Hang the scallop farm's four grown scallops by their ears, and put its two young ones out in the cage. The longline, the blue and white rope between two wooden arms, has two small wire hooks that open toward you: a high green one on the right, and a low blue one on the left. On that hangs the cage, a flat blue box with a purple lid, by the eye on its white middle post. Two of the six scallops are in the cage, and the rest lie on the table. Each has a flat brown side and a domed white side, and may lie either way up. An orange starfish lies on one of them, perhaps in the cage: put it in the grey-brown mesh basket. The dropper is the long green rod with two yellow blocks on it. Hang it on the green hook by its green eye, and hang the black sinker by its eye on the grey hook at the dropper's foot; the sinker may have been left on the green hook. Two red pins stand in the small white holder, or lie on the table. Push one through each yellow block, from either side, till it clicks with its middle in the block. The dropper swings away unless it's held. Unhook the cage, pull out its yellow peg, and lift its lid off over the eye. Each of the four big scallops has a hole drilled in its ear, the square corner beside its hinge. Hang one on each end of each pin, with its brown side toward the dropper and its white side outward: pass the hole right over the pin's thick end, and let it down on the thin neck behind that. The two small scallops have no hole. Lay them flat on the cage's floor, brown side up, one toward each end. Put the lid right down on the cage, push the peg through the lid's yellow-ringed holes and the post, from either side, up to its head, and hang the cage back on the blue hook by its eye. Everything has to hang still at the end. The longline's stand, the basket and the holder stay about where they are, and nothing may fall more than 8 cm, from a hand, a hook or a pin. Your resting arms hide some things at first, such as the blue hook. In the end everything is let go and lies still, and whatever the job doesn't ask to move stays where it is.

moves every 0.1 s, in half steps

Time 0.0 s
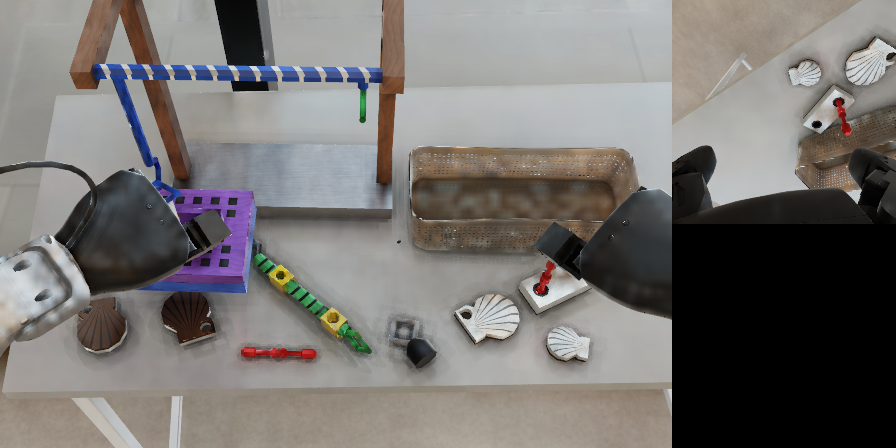C557 R557642327523595520418508556095e578618262 L456642334485590540591497541094e424620272

L526514501492494494460
L552530501483488489460
L554530501481488489460
L556530501482486491460
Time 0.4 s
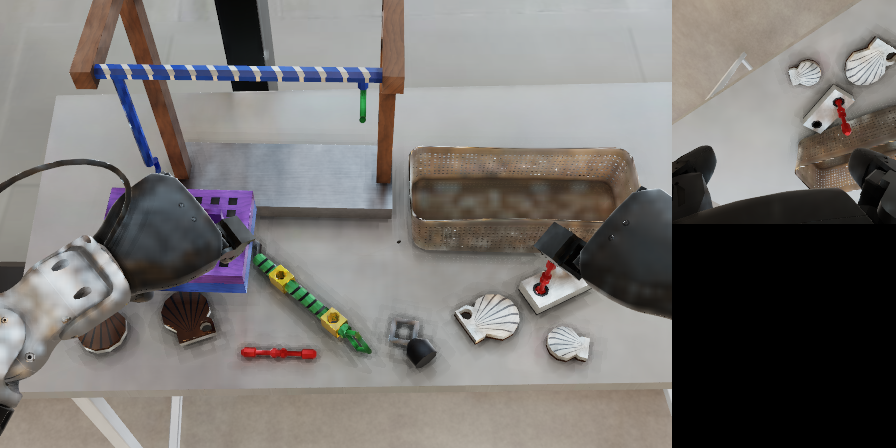C557 R557642327523595520418508556095e578618262 L464646335489594532588495547055e428625275

L562534501479484489469
L558530499482488491481
L554530501482486493491
L558534503480484491500
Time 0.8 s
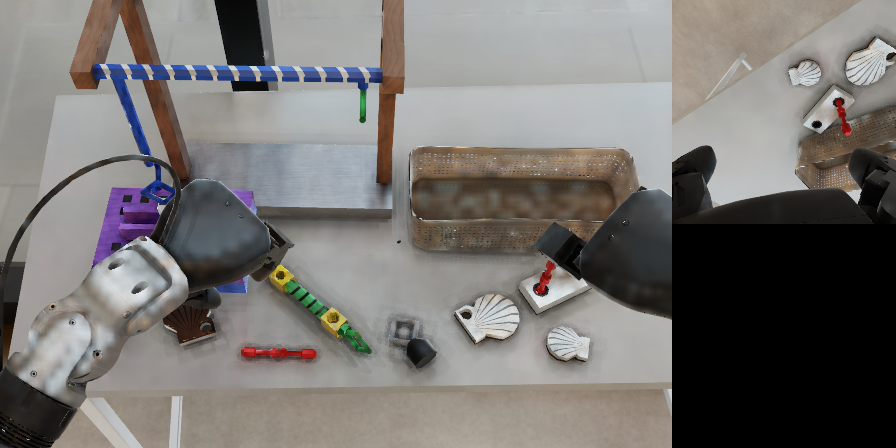C557 R557642327523595520418508556095e578618262 L475652335495598519583494555032e434630279

L554532501484486491500
L550532502482486493500
L550530504484488495500
L554530503484490493500
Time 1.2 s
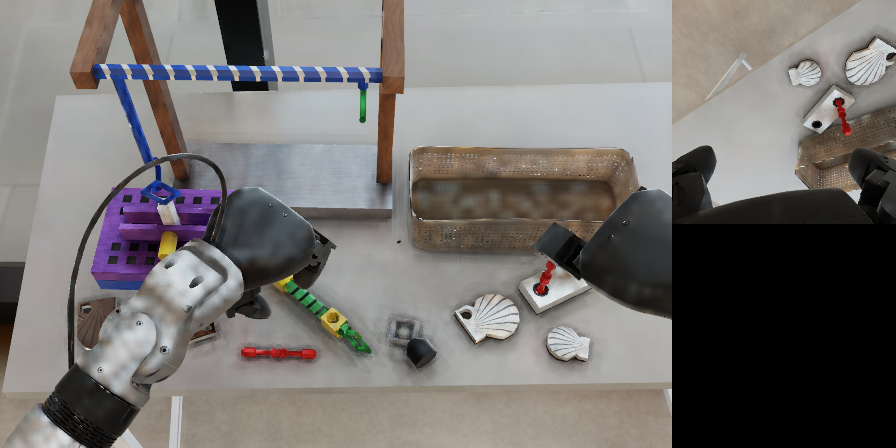C557 R557642327523595520418508556095e578618262 L483656335500600508578495562032e441635282

L530520503490492498500
L526516501492494498500
L528512501494496498500
L530512501494496498500
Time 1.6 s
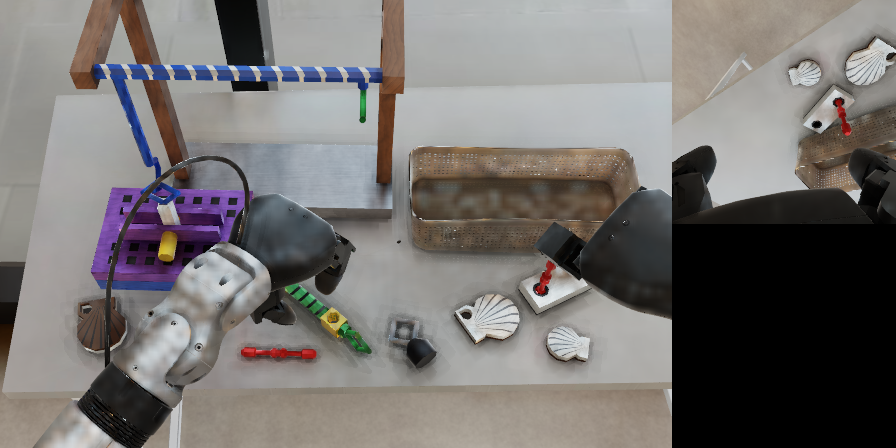C557 R557642327523595520418508556095e578618262 L489661335504600500574497567032e446637284

L526510501496498500500
L522508501496498500500
L522506501498498500500
L520506499498500500500
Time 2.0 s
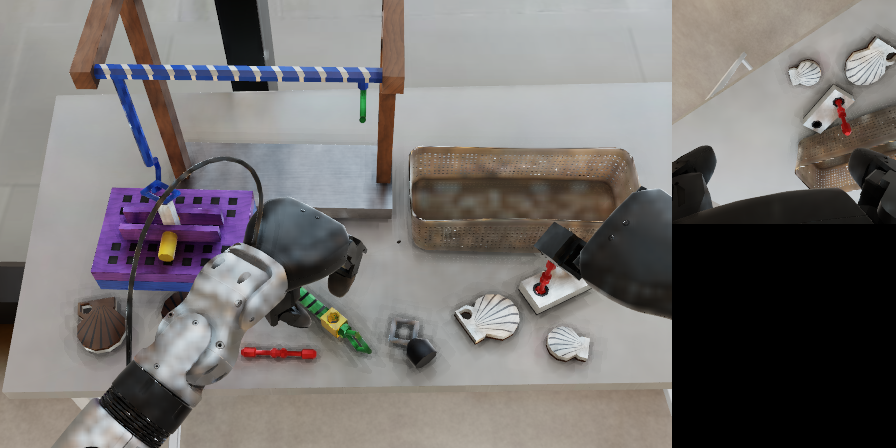C557 R557642327523595520418508556095e578618262 L492663335506600497572498570032e449638284

L522506499498500500500
L520504501498500500500
L518500501
L510498500
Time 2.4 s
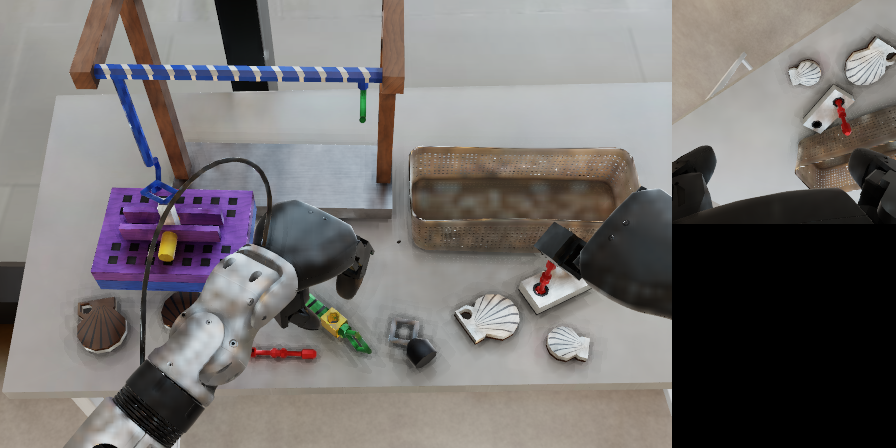C557 R557642327523595520418508556095e578618262 L494664336507600494570499571032e451638285

L508496500
L508494498504504502500
L508494498504506502500
L508494498504506502500
L508496498
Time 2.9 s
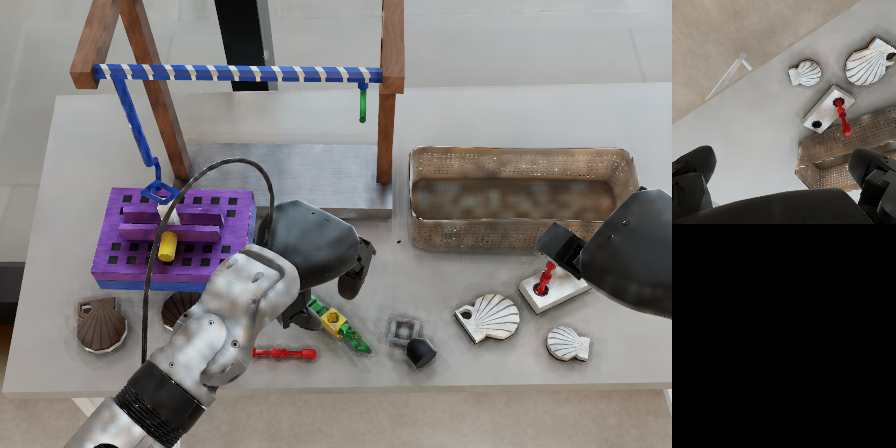C557 R557642327523595520418508556095e578618262 L494664335506600495571499570032e451638285

L506496500
L504498500
L502498500
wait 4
L500514500
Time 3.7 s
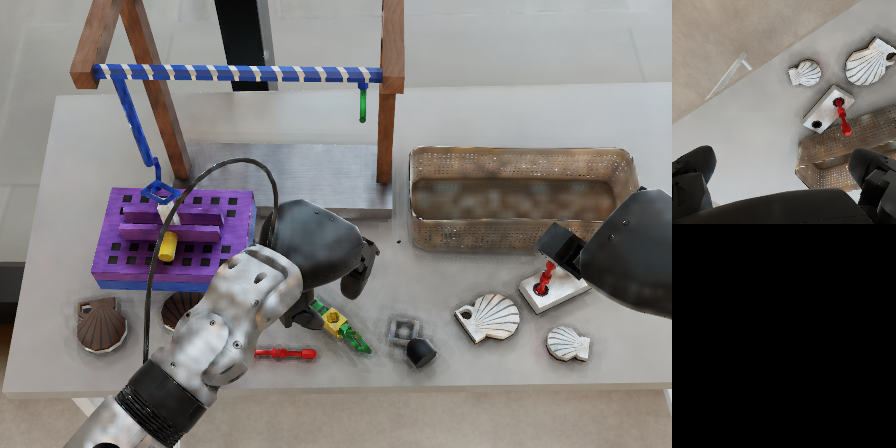C557 R557642327523595520418508556095e578618262 L495663335506600496572498569032e451638285

L502526500502500498500
L500530500
L498532498
L498528498
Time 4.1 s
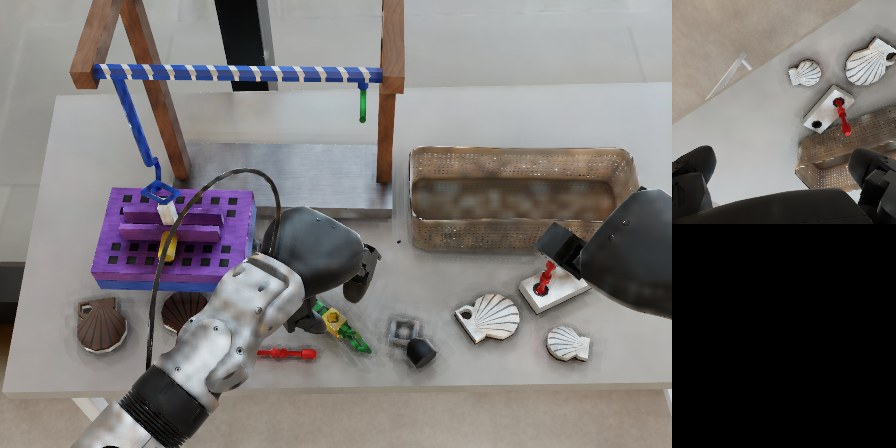C557 R557642327523595520418508556095e578618262 L495667336507600498572496569031e452639284

L498528496
L498522496
L500522496
L500524496
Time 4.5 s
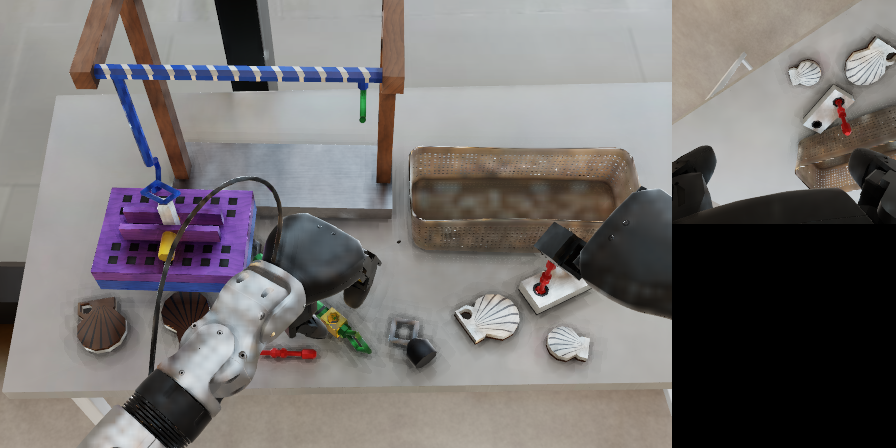C557 R557642327523595520418508556095e578618262 L496670336507600498572496569031e452639284

L498524496
L498518496
L498512496
L498510494
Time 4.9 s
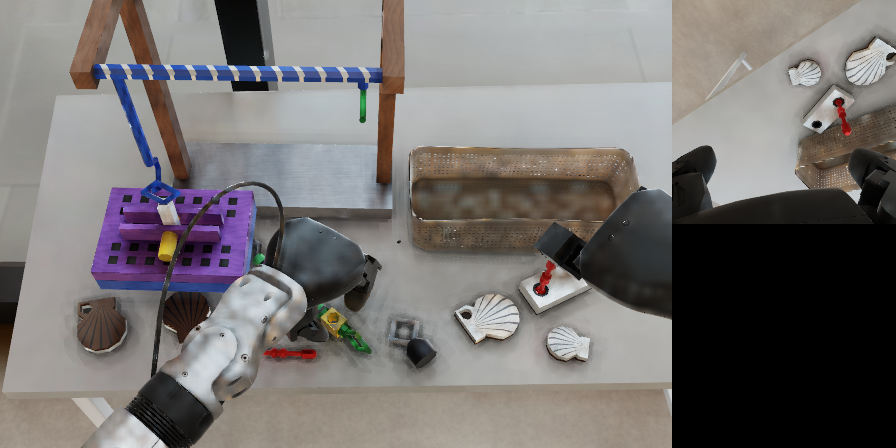C557 R557642327523595520418508556095e578618262 L496671336507600498572496569031e453639284

L498508494
L498508496
L500504498
L500504498
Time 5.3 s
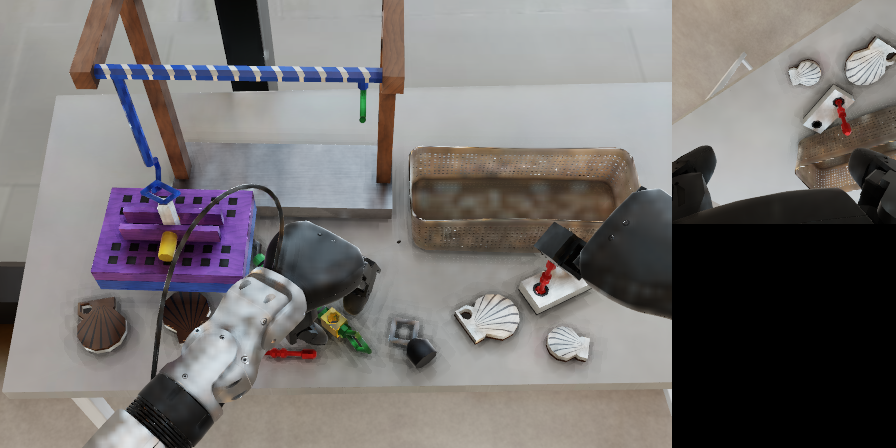C557 R557642327523595520418508556095e578618262 L495672335507600497572497569031e453640283

hold
L500502500500500500470
L498500500500498500470
L500500500500500500480
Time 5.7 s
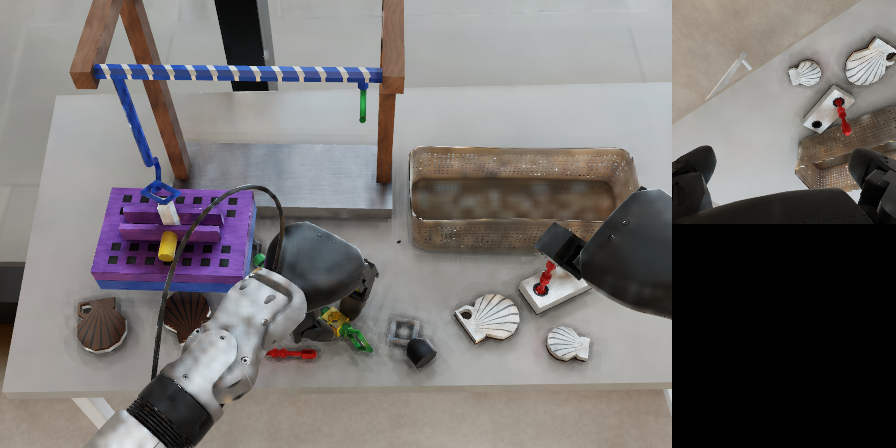C557 R557642327523595520418508556095e578618262 L495672335506600497572497569016e453640283

L500500500500500500487
L500500500500500500487
L500500500500500500487
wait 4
L500486500
L500470500
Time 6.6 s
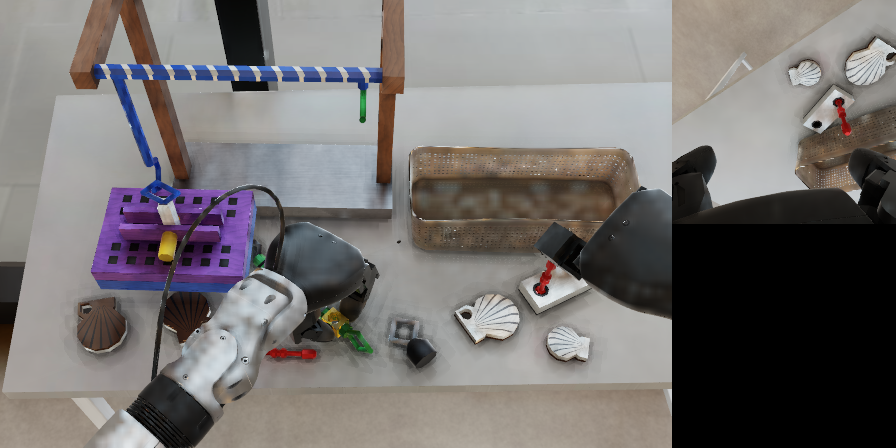C557 R557642327523595520418508556095e578618262 L495672335506600496572498569016e452640284

L500452500
L500438504
L500454504
L500474504
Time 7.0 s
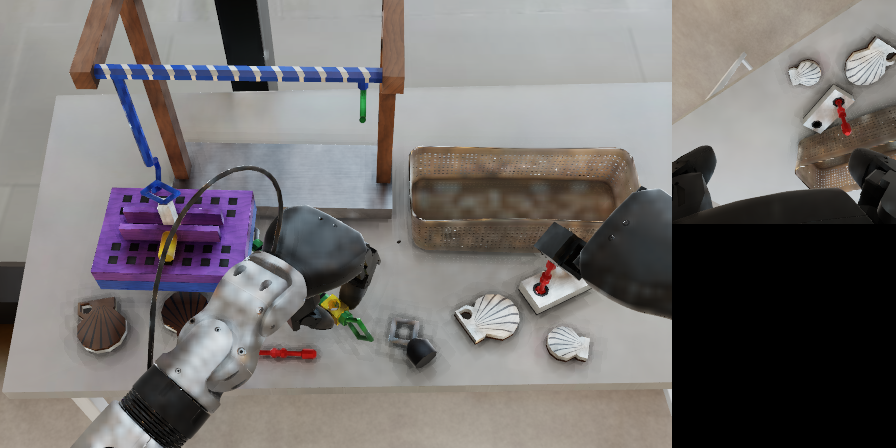C557 R557642327523595520418508556095e578618262 L495665335505600497572498569016e452639284

L500490504
L500492504
L500492504
L498492504
L500494502
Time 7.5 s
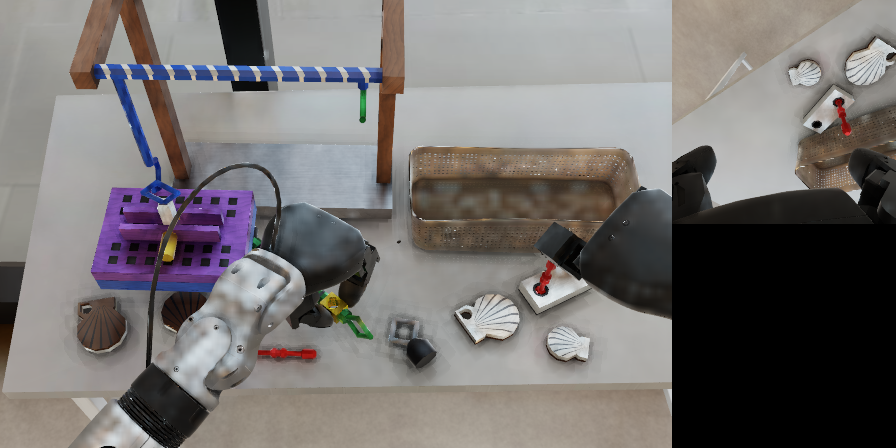C557 R557642327523595520418508556095e578618262 L495664335506600497572498569016e452638285

L500496502
hold
hold
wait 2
Le481480513
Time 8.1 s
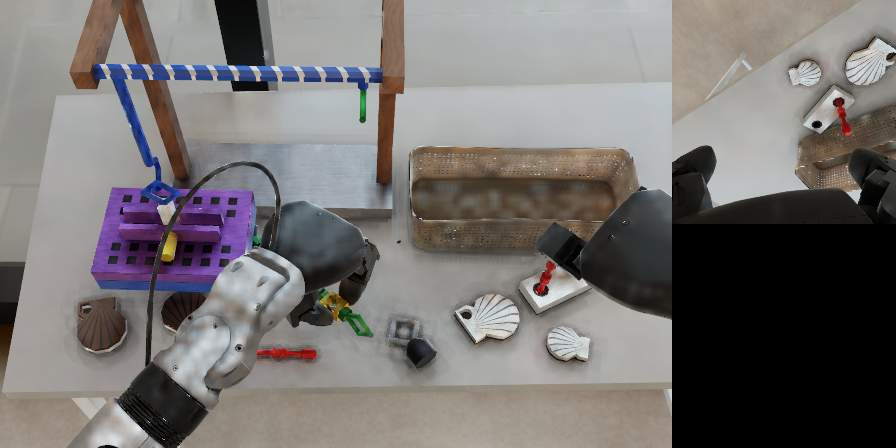C557 R557642327523595520418508556095e578618262 L495663336506600498572497569016e451637285

Le467458526
L504506494e464442534
L504510492e470436536
L496510494e476428537
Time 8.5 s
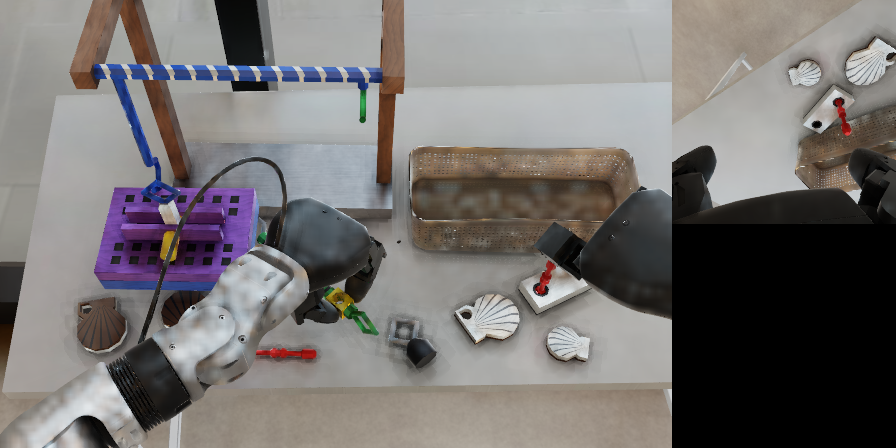C557 R557642327523595520418508556095e578618262 L497662335507600498574496567016e447629291

L490506498e482420539
L482508503498492504490e488414537
L478512503496492504490
L472512505496490506490
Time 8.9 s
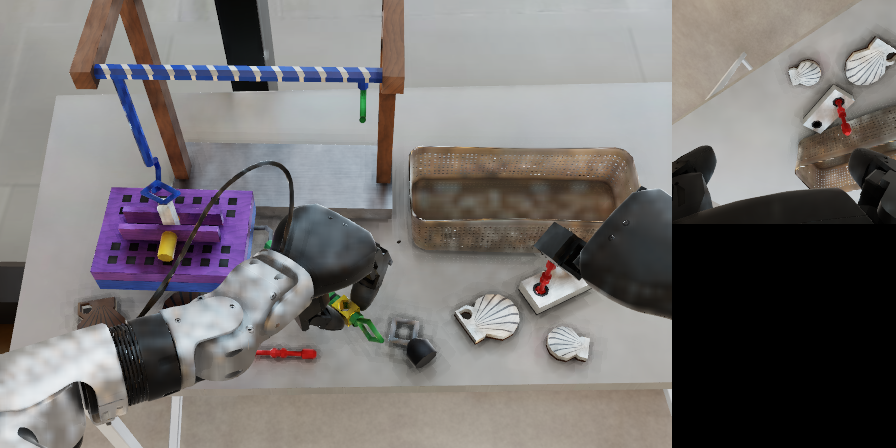C557 R557642327523595520418508556095e578618262 L498664334508600495574497567016e445620295

L477500513502490504490
L485492515506494504490
L493492510
L496496506
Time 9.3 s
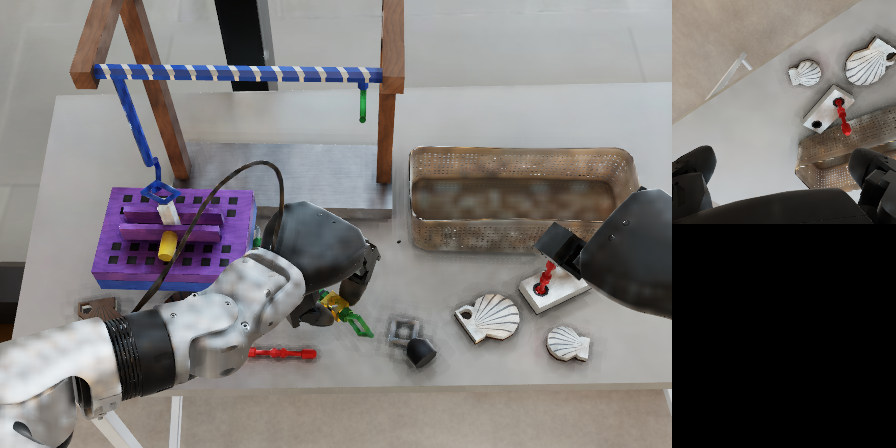C557 R557642327523595520418508556095e578618262 L496664335506600497572498569016e445618296

L498498502
hold
hold
hold
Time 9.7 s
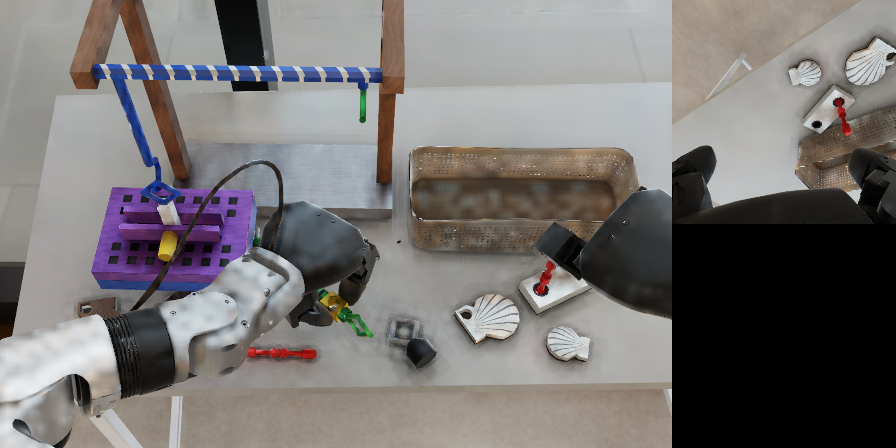C557 R557642327523595520418508556095e578618262 L495664335506600497572498569016e445617296

hold
L518484501493494486490
L538470502487490473490
L550458506484486461490
L550460504482484461490
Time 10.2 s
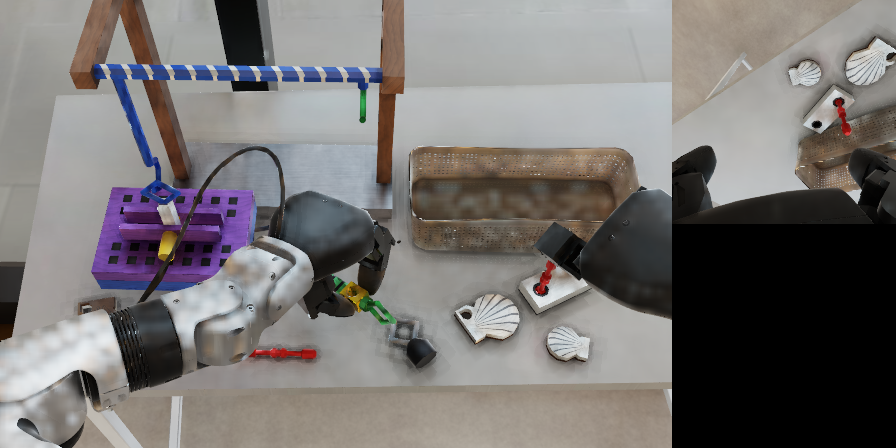C557 R557642327523595520418508556095e578618262 L502659335521597491567492573016e446618297

L540460504482482461490
L534456504482482459490
L520458507480482459490
L516454505482484459490
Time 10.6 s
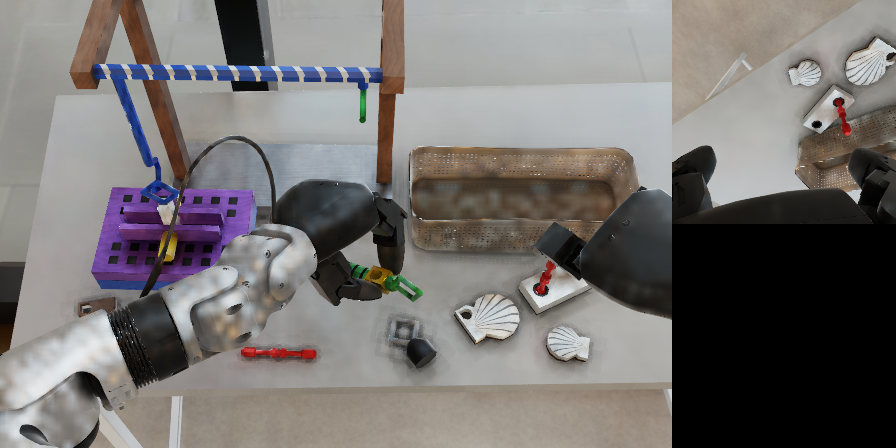C557 R557642327523595520418508557095e578618262 L507652336544588485556486581016e447620296

L512454505482484459490
L510452505484486457490
L508452506484486457490
L508452504484486457490
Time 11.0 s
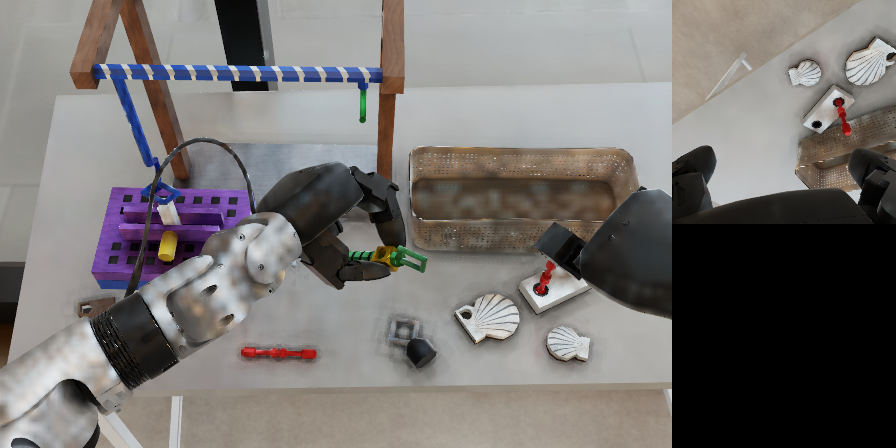C557 R557642327523595520418508557095e578618262 L508645338565574482544482588016e445622294

L508450504482486457490
L510450503482486457490
L510452503482486459490
L510452502482486459490
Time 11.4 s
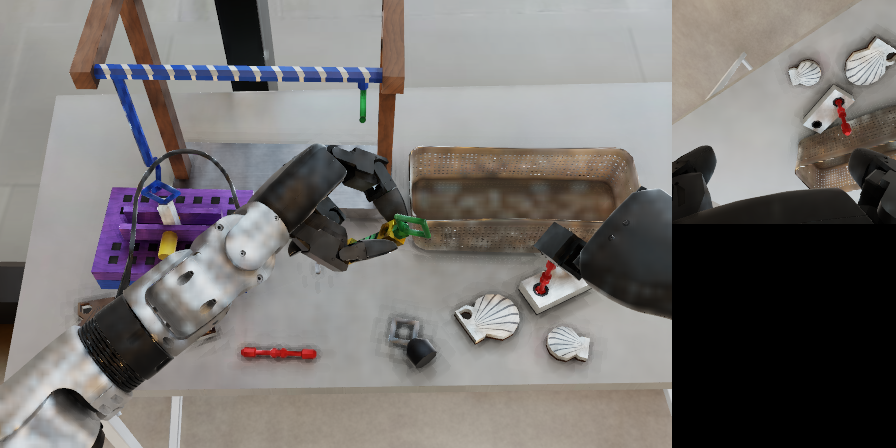C557 R557642327523595520418508557095e578618262 L509637339582554483531482593016e445625293

L508452502482486459490
L508452502482486457490
L500452502484486457490
L492454500484486459490
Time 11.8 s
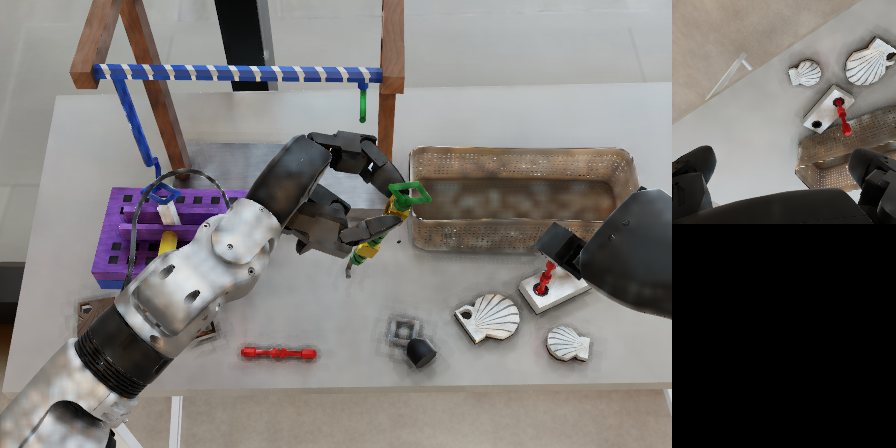C557 R557642327523595520418508557095e578618262 L509629340594531488517486598016e446628291

L480454501484486459490
L474454499482488459490
L466452502484488459490
L464452500484488459490
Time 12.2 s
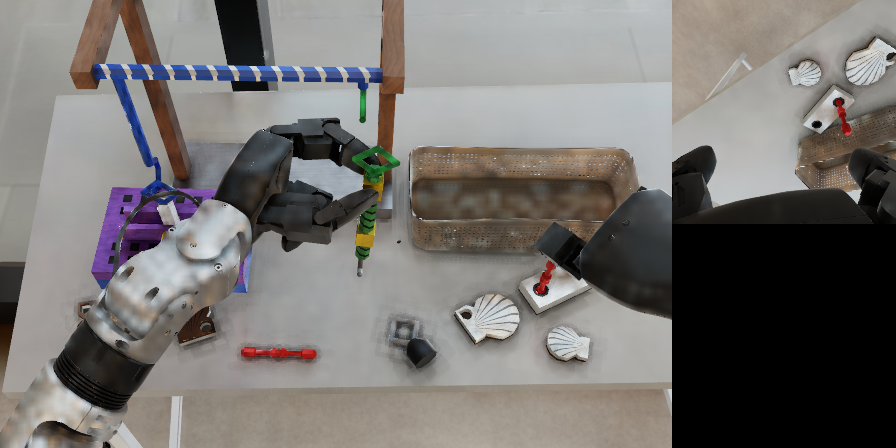C557 R557642327523595520418508557095e578618262 L504622341600508496505493600016e445631289

L478468497489492473490
L494482494495498484490
L504494494498502494490
L506500494
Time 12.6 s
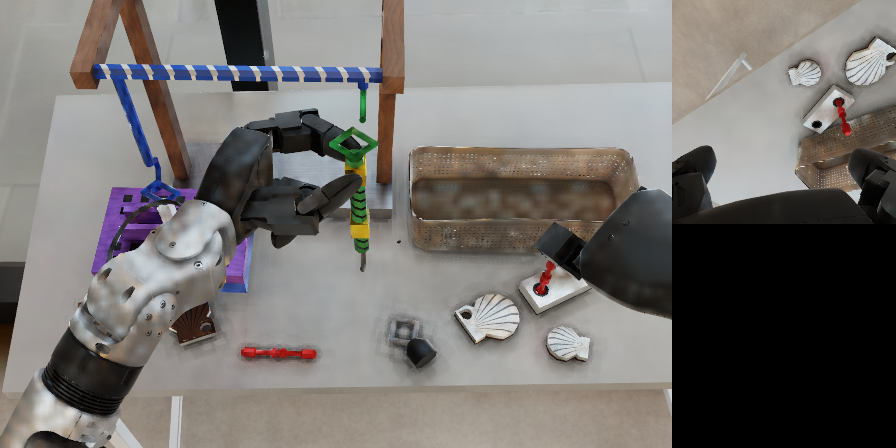C557 R557642327523595520418508557095e578618262 L501619342600499499501496600016e445632287

L506500494
L506500494
L504500494
L502502496
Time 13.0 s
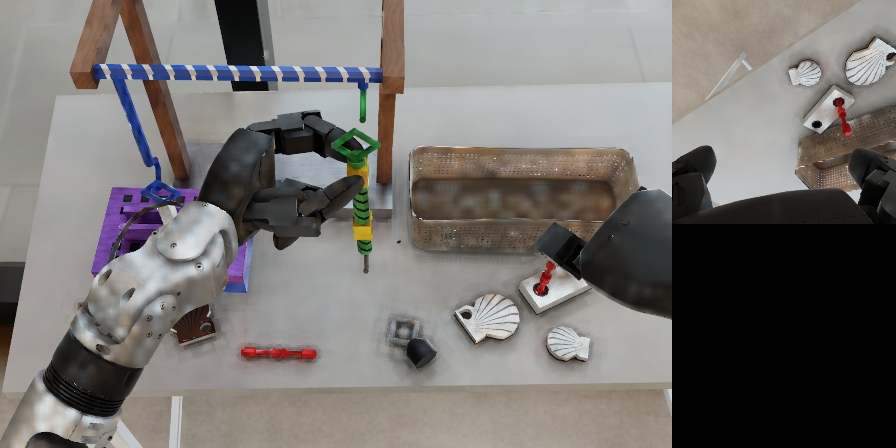C557 R557642327523595520418508557095e578618262 L502619341600498498502497600016e445632287

hold
hold
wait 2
L503500514500502504490
L505498528500502508490
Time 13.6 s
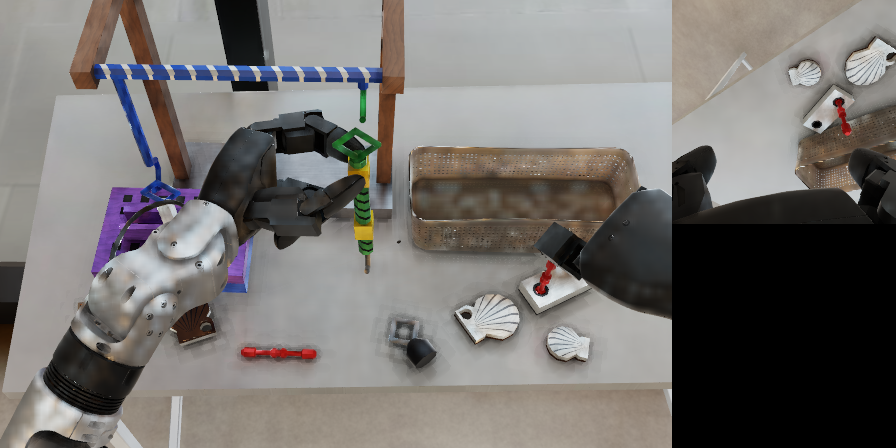C557 R557642327523595520418508557095e578618262 L502618342600498497503497600016e445632288

L503502526500500508490
L501506526500498508490
L501508526502498506490
L501504524
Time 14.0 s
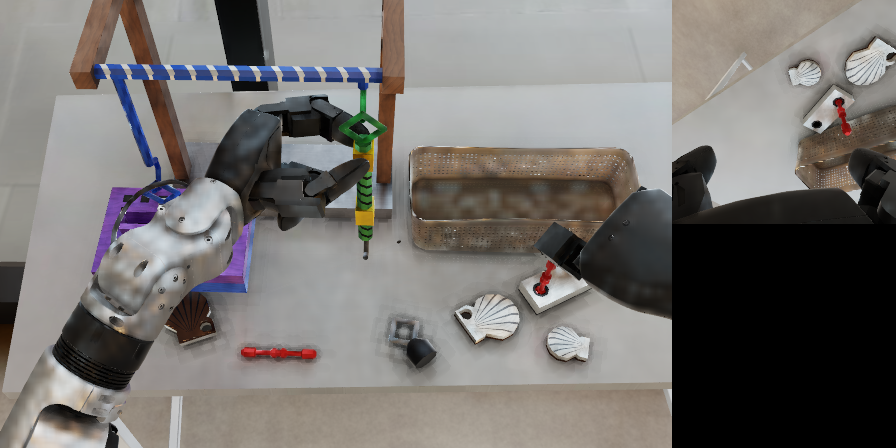C557 R557642327523595520418508557095e578618262 L503619346600502497503498600016e447629291

L499508520
L501508518
L501508516
L501508514
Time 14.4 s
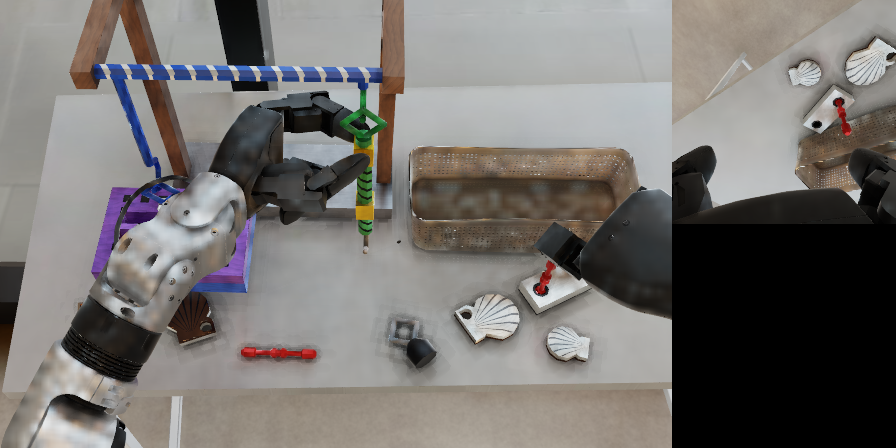C557 R557642327523595520418508557095e578618262 L503621348600502497503498600016e448629292

L499510512
L500508510
L500502506
hold
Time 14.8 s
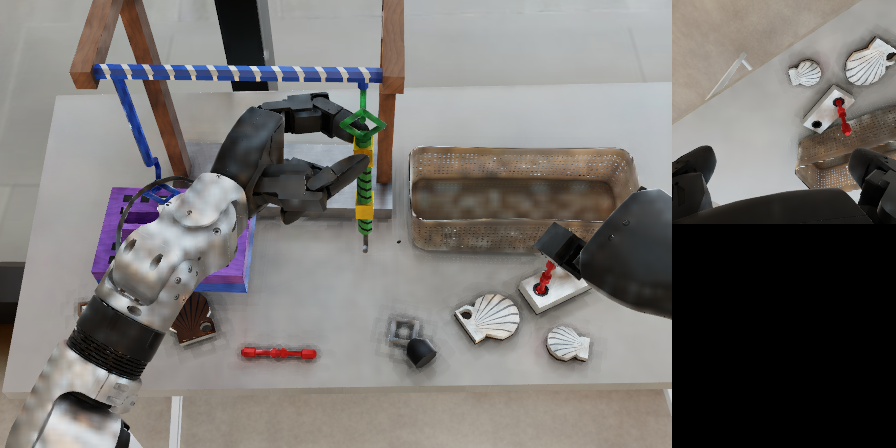C557 R557642327523595520418508557095e578618262 L503622350600501497503498600016e448629292

hold
hold
hold
hold
hold
